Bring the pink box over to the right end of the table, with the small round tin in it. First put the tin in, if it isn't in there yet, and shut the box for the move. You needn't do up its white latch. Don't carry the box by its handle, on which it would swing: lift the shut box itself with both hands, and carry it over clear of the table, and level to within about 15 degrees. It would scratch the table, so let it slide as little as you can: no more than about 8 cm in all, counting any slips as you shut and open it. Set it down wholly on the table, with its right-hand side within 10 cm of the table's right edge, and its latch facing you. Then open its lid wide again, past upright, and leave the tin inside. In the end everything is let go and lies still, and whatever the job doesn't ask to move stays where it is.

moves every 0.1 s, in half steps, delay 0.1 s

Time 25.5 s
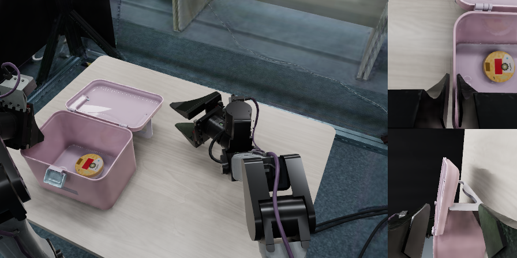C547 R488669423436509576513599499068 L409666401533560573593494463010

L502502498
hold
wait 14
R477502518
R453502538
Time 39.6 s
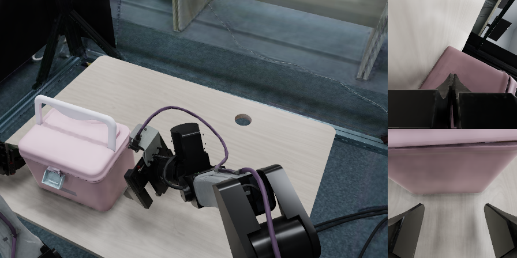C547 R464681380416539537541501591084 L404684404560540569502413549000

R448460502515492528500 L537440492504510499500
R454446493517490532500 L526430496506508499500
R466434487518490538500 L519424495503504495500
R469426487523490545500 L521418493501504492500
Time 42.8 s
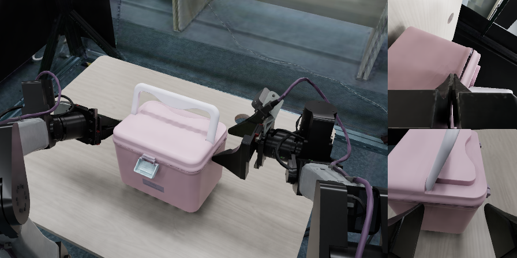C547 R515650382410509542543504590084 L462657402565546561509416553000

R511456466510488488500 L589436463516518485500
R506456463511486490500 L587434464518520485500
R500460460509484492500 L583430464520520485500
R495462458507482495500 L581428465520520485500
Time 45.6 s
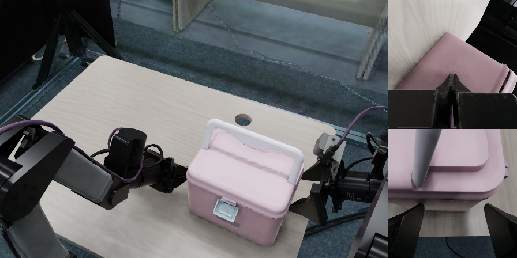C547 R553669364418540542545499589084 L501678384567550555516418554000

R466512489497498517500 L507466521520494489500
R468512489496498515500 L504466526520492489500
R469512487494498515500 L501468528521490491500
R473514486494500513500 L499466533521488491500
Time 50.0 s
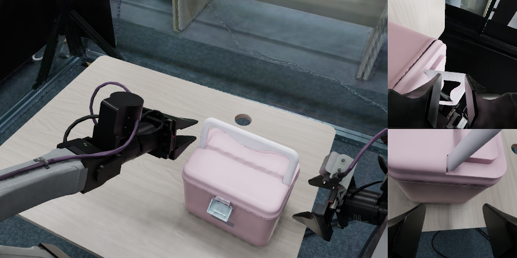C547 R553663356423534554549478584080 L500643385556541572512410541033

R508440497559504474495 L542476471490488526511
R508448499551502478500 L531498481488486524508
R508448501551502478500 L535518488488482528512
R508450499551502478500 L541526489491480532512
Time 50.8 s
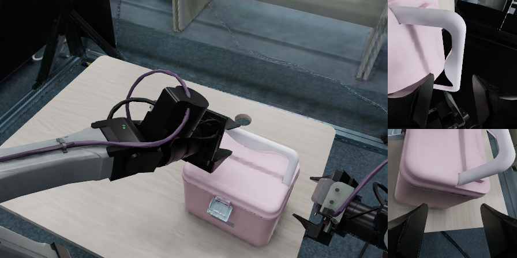C547 R551654351428525565544444570072 L518637374549552569527415545056

R496438486560498470500 L489506518502488510500
R498440490554498473500 L492502515501490508500
R503454495543498479500 L494502515501492508500
R503460495538500482500 L496502513501492506500
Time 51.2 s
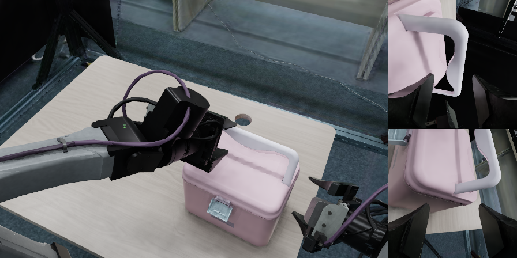C547 R549649348430519568537427558069 L516638375545553571527416546056

R503464493536500482500 L497504509501496504500
R500464488534500482500 L496504503
R500460490534500482500
R500462488532500483500
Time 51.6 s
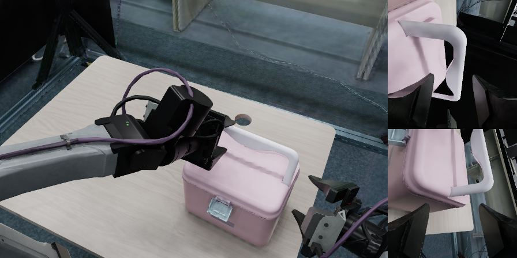C547 R548647347430515570533420550069 L516638376542554573528416547056

R498466488530500485500
R501470492526500486500
R503474493520500489500
R506478497517500491500
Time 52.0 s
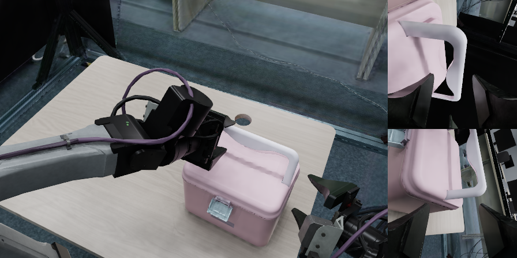C547 R547645346430512570530416545069 L516638376542554573528416547056

R506480497517502491500
R506480497515502492500
R506480497515502492500
R506480497513502492500
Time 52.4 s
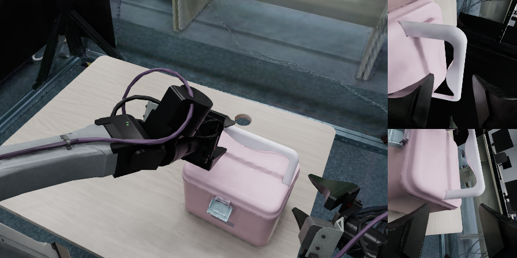C547 R547644346430511570529414543069 L516638376542554573528416547056

R504486499509500494500
R502494500506500497500
hold
hold
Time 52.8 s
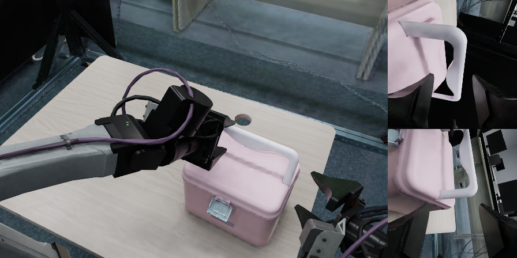C547 R548642345430510571527412539069 L516638376542554573528416547056

hold
hold
L510510511511500492500
L516518522524500486500
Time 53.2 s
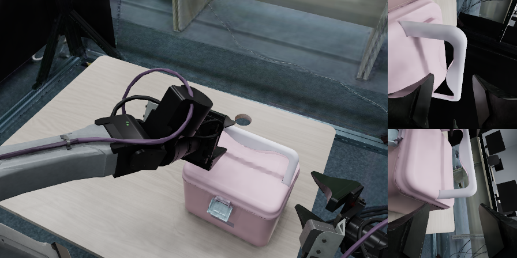C547 R548642346430510571526411538069 L516638377543554573527416546056

L522526533522500488500
L525516543519498491500
L527498544515498492500
L517504540510498496500
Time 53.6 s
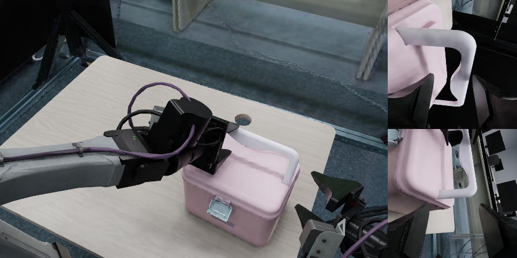C547 R548642346430510571526411538069 L519643379546548575524412541056

L509502529508498499480
L507500519506500499480
L508498513506502499467
L506502511504502501479
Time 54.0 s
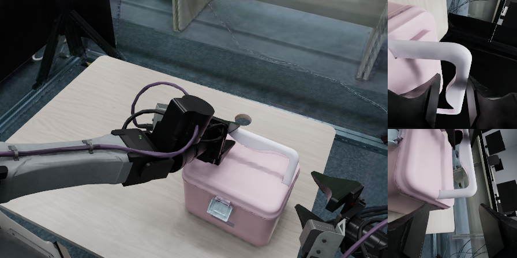C547 R548642346430510571526411538069 L520642382545545577521411539033

L503510508503502504487
L500520502499502508500
L500520502499502508500
L500520500497502507500
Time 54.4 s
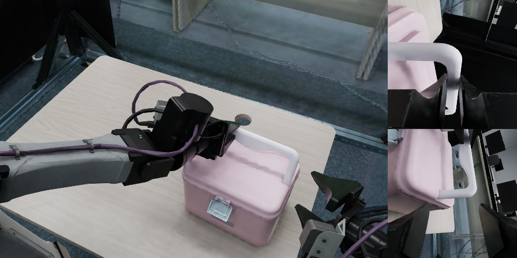C547 R548642346430510571526411538069 L521641384546542578519409537016

L498518498497502507484
L497516496497502505484
L497518494495500505487
L497518496495500505487
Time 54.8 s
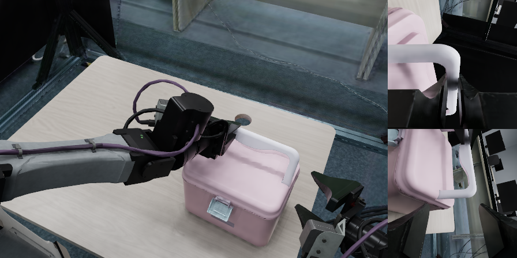C547 R548642346430510571526411538069 L521641384546541579520409536014

L495518497495500505487
L500510500493500507490
L501500504491500508490
L504490510487500508490
L506482513487500510490
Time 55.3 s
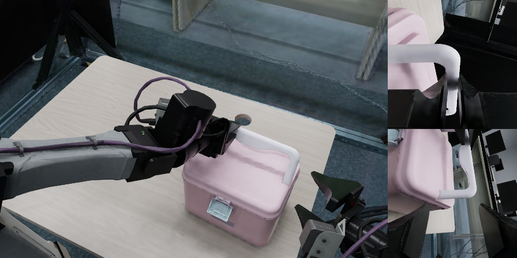C547 R548642345430510571526411538069 L521641385545544577522410539014

L508472515489500508490
L509462519491500506490
L507456521494500503490
L508450523498498500490
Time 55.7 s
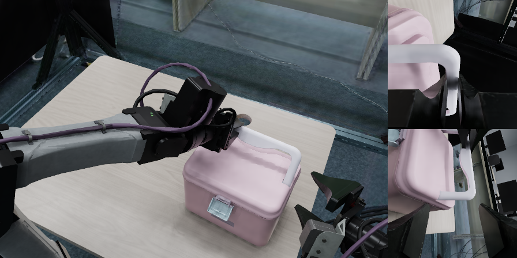C547 R548642345430510571527411538069 L523642386542555572529417547014

L505448519503498495490
L503448516509496492490
L500450514511496490490
L502448514513496490490
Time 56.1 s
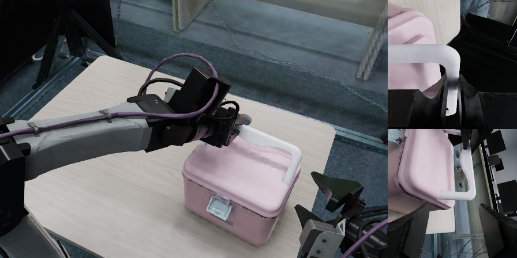C547 R548642345430510571527411538069 L523642387541561568532420551014

L505446515514496488490
L505446515514496488490
L505446515514496488490
L505448515514496488490
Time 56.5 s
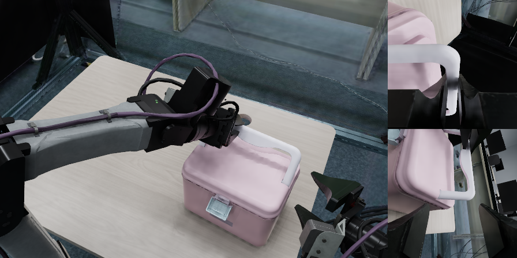C547 R548642345430510571527411538069 L523642387541561568532421551014

L504452514512496488490
L502458512511496490490
L502462512511496490490
L502470510509496492490
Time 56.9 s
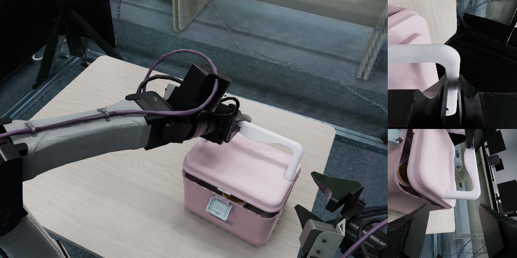C547 R548642345430510571527411538069 L524639388541558570531419550014

L501482506505498495490
L501494504
hold
L502506500
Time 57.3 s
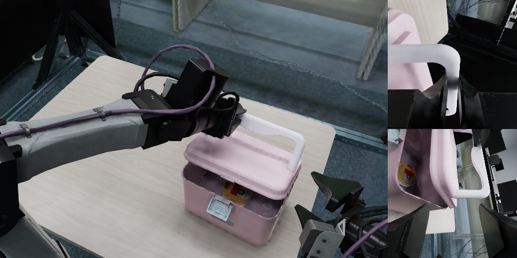C547 R548642345430510571527411538069 L524636389542554573527416547014

L502506498
L500506498
L500506498
L502506498
L500506498
L500506498
L502506498
R492512501507500495500 L500506498
R484524503516498489500 L500506498
R471522519516498489500 L500506498
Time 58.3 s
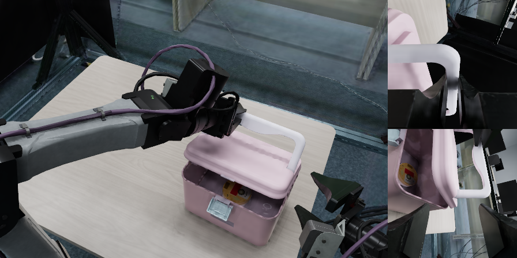C547 R548643345431509571527411538069 L524635389542554573527416547014

R463506536514498488500 L500506498
R455490560514500488500 L500506498
R453494570509504492500 L500506498
R462504565505508495491 L500506498
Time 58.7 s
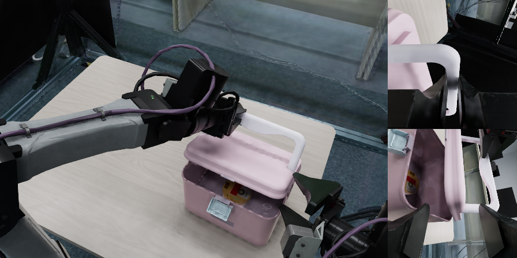C547 R541646348428509569522409535069 L524635389542554573527416547014

R473500557506510497491 L500506498
R492494540506512497482 L500506498498500500531
R501492528504510499488 L500506498498500500531
R505490521504508499490 L497502492498500500532
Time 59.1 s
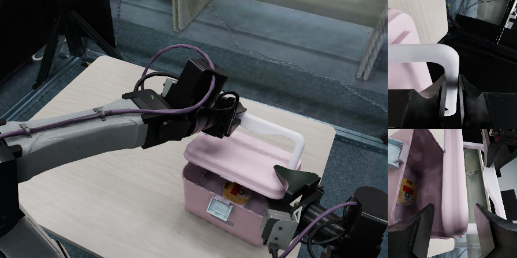C547 R535647355428510569522409536052 L524635389542554573527416547030

R505488517502504500500 L494496487498500500507
R503488518 L480482465
R503488518506504497500 L468466442
R503488518506504497500 L464462441
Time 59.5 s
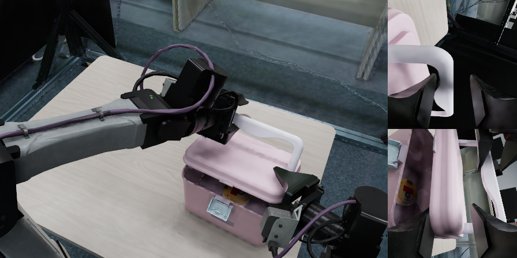C547 R535647355428510569523410537046 L523634388542554573527416546049

R505488517506504497500 L458470430498500500487
R503488518506504497500 L452488431496498503487
R503486516506504497500 L445496424497498505481
R502484512508502497500 L440506419495496507489
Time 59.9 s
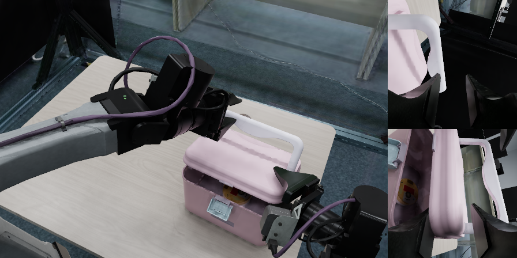C547 R535648356429510569524411538046 L519624380545550574525413543037

R503488508506502497500 L436534419497496507476
R503492504 L437560421499494506483
L437578423499494506490
L453564449499494506500
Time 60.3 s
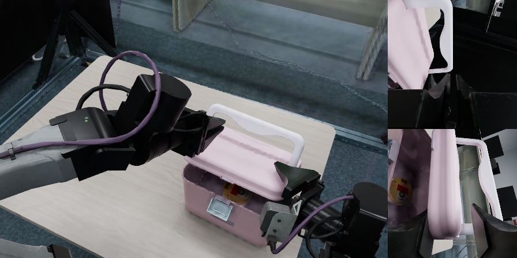C547 R535646357430509571523409535046 L510622366548546575523411539008

L459570462502492502491
L463586470508492501491
L465602459512494496500
L478566475511494492500
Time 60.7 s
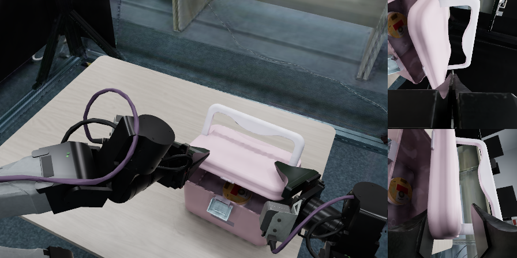C547 R535646357430509571523409535046 L503632358547544576525410537000

L487556494512494486500
L495562507516492483500
L495588507516496485500
L509578521516498487500
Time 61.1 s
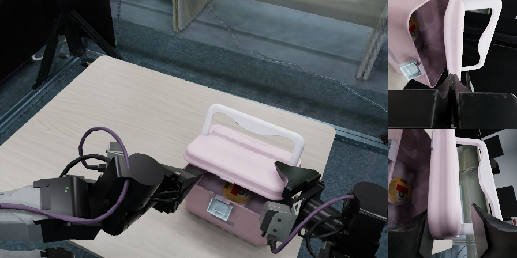C547 R535646357430509571523409535046 L501641355548539579521408532000

L524552533514500486500
L531530540512500486500
L531532531508504489500
L524522512505508491500
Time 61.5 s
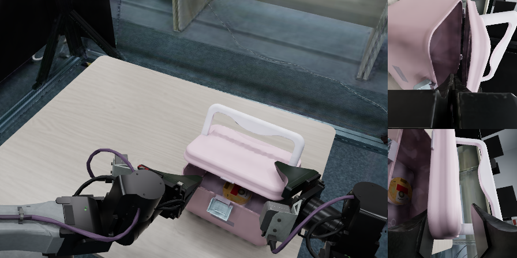C547 R535646357430509571523409535046 L501652361546532583518405527000

L519522503503510491500
L516522499503510491500
L512538498500508498500
L508544497498508500500
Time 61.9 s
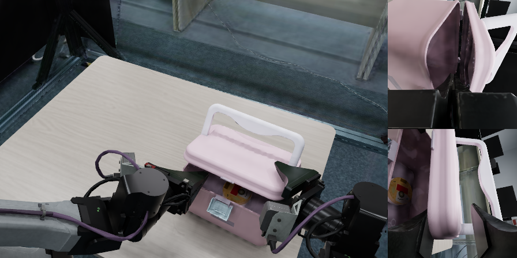C547 R535646357430509571523409535046 L505654364547528584514404524000

L505530493498508498500
L503532491498508500500
L500536488498508500500
L498546488496506503500
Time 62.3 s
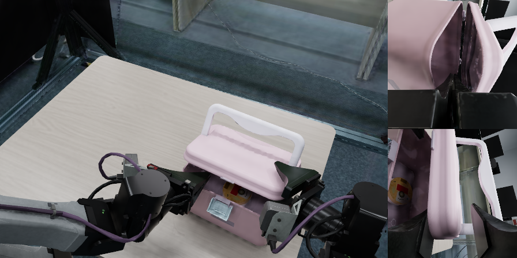C547 R535646357430509571523409535046 L506656365547527584513404523000

L498546488497506505500
L498536488496506503500
L498530486496506503500
L496528486496506503500
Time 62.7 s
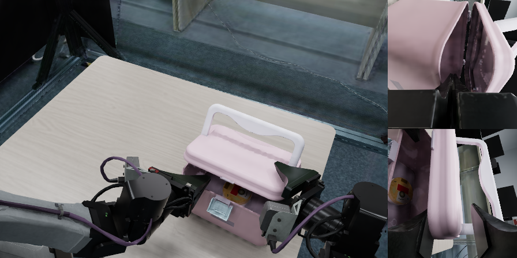C547 R535646357430509571524409535046 L506658365547527584513404523000

L496530486496506503500
L496530486496506503500
L496532486495506505500
L498528488497506505500
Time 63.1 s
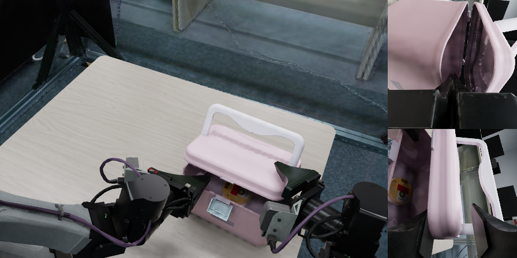C547 R535646357430509571524409535046 L505659365548527584513404523000

L500518490496506503500
L499518492497504505500
L499518492497504505500
L497518494497502507500
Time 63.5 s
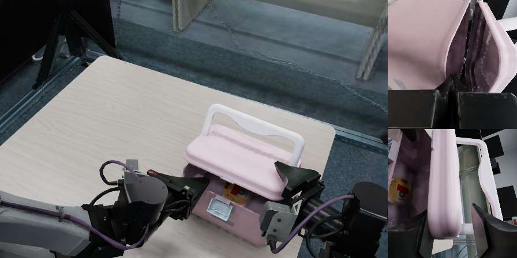C547 R535646357430509571523409535046 L505659365549526583512403523000

L497518494497502507500
L497518496497502507500
L495518497497502507500
L497518496497502507500
L497516496497502507500
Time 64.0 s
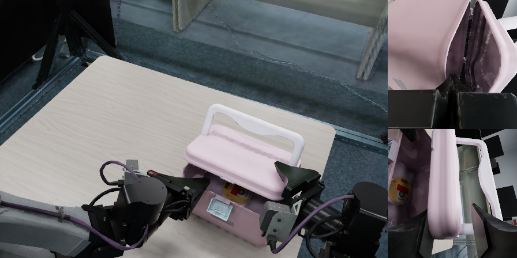C547 R535646357430509571523409535046 L506659364550526583512403523000

L497516496497502507500
L497516496497502507500
L497514496497500507500
L497514496497500507500
L497514496497500507500
L496514499497500507500
L496514499497500507500
L496514499497500507500
L498512498497500505500
L498512498497500505500
L498512498497500507500
L498512498497500505500
R503488506491496508500 L498512498497500505500
R506476511480492515500 L498512498497500505500
R511464518469490523500 L498512498
R511468516459486533500 L498512498
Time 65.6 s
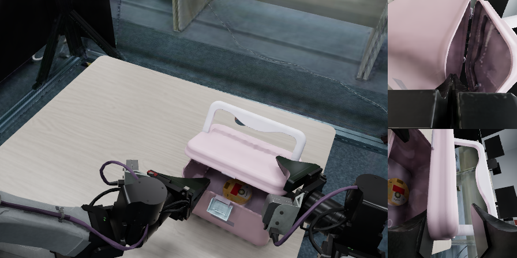C547 R536643359429509570524410536046 L506659364550526583512403523000

R512484514446484541500 L498512498
R515500516439484546500 L498510498
R517506518435486549500 L498510498
R517508518435488549500 L498510498
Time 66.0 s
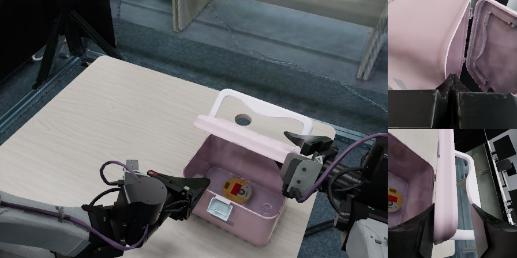C547 R539632365425510565532420550046 L506659364550526583512403523000

R517508518437490551500 L498512498
R519508519437490551500 L498512498
R522510523438492553500 L497512496497500505500
R525510526438492553500 L497512496
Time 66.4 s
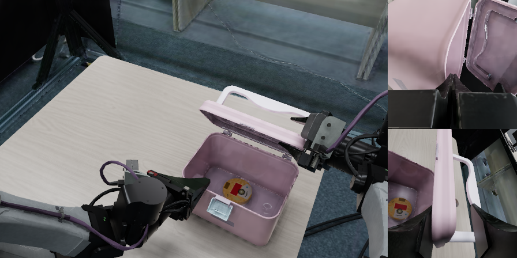C547 R542628371421510560543439567046 L506659364550526583512403523000

R527512528438494553500 L498512498
R527514530440496552500 L496512499497500505500
R529518532440498552500 L496512499
R532520535441500550500 L496512499
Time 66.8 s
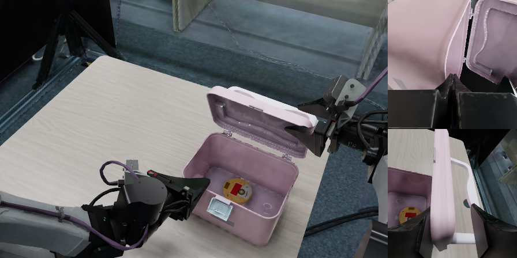C547 R546626377419508558553465578046 L506659364550526583512403523000

R537516543445500549500 L498512498497500507500
R540516544447502547500 L498512498497500507500
R539520542449500547500 L498512498497500507500
R540524544449500547500 L498512498497500505500
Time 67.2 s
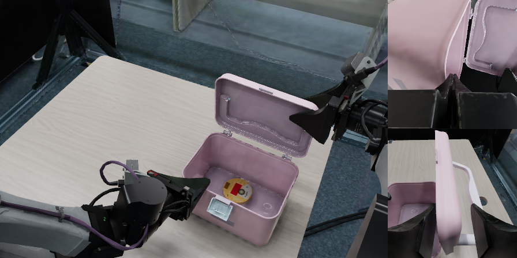C547 R550626385420505559559496581046 L506659364550526583512403523000

R541528542451498546500 L498512498497500505500
R541532542450498544500 L498512498497500507500
R539536538450498544500 L498512498
R538540536450498543500 L496512499497500505500
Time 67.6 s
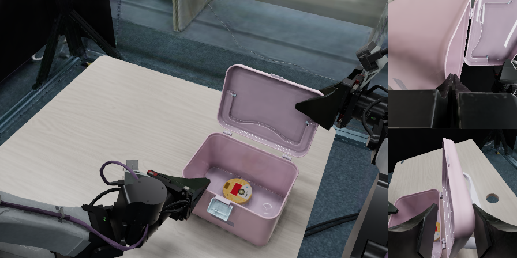C547 R555628393420501560558524577046 L506659364550526583512403523000

R538546534448496543500 L496512499497500505500
R538552534448496543500 L496512499497500505500
R538560532448496541500 L498492498497500505500
R537566528448498541500 L498472498497500505500
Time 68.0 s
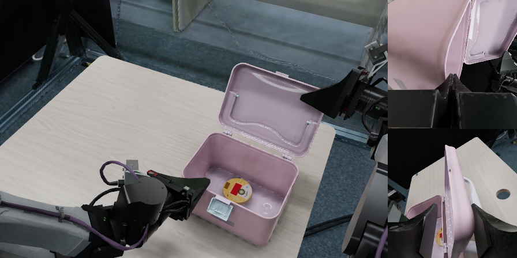C547 R559631400420498560551550570046 L506659364550526583512403523000

R535570527446500541500 L484448499
R534572525446500541500 L472422501
R534576523448502539510 L453406510503496495500
R531578519449502537510 L443392521507494491500
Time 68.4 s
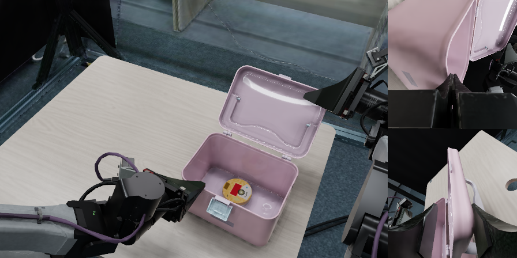C547 R562637405420497560540571557048 L502659362550535579521406528000

R529570514456504529507 L454388526512494484500
R529572516456506529507 L456376529515496479500
R529578518453506532506 L455374534517500477500
R529580518456508529500 L459370537520498474500
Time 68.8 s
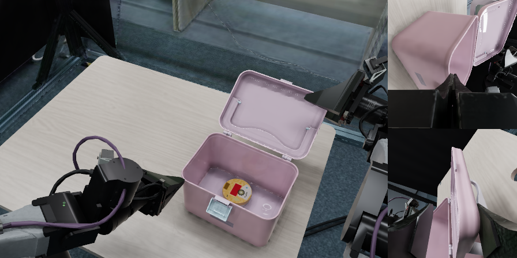C547 R563642407420497560532583546060 L491657364545542578526410534000

R531592517449510533506 L460366539524502472500
R531598517445512535506 L460368539526506473500
R531604515439512538510 L473372535528504473500
R531610513435514539507 L499374520534508474500
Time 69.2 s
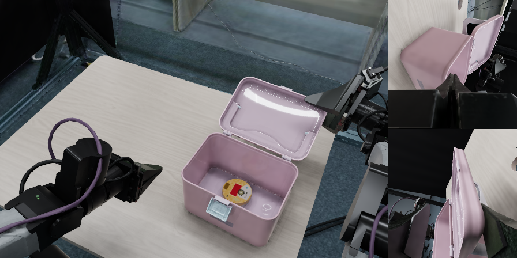C547 R564648409422499562523592530069 L479654369542546578523411540000

R528614510433514539506 L524376508537512478500
R527614506433516537500 L519376515539504477500
R526594500448512529507 L512374524541498477500
R528578496461510521506 L510372527541496477500
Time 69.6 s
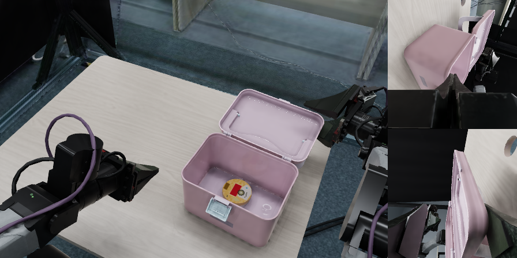C547 R565656410424503565512599509076 L479654368546548575524412541000

R543564477474508514500 L508382527539496477500
R559558462480506511500 L508404523533496480500
R574554445484506511500 L507430521528496483500
R577550437485504508500 L507446519522498486500
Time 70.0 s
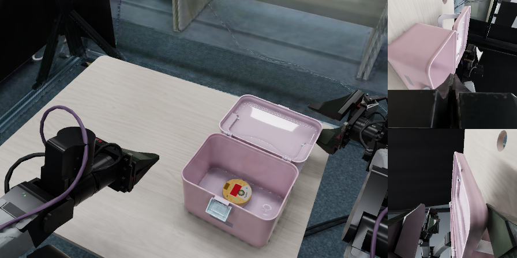C547 R569660409427507568507600498082 L480644369549538579519407532000

R562542433489498510500 L505458517516496489500
R538528445493494507500 L502466514513496492500
R522520450495492507500 L500476512509496494500
R517514455495492509500 L499484508506498497500
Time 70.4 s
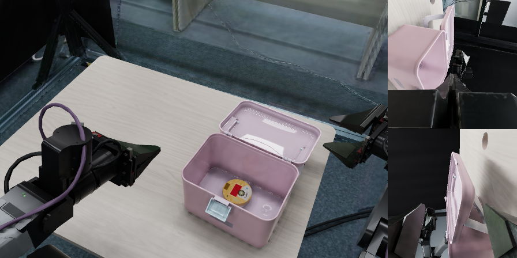C547 R580664404430509571506600494082 L481640370550531581516405527000

R517508457495492509500 L499492506
R522502458497492509500
R524500460497494507500
R523496464499494506500 L500506500
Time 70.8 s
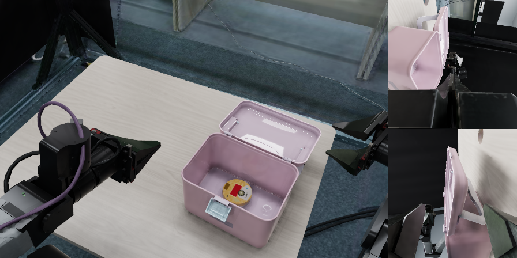C547 R582666400429510570506600492082 L481638371550528582514404524000

R519500465499494508500 L500504500
R515506465498494511500
R513508468498494511500
R512504472498494511500 L500504498
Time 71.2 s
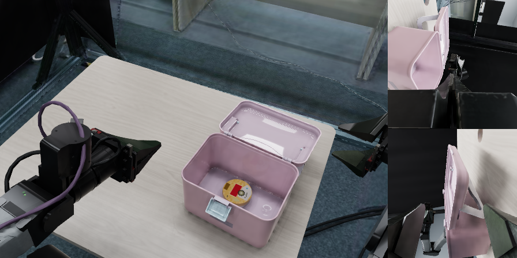C547 R584665398429510569507599493082 L481638371550528582514404524000

R508504476500494510500 L500504498
R506512477498494512500 L500504498
R506516477496494513500 L500504498
R507516479496496513500 L500504498
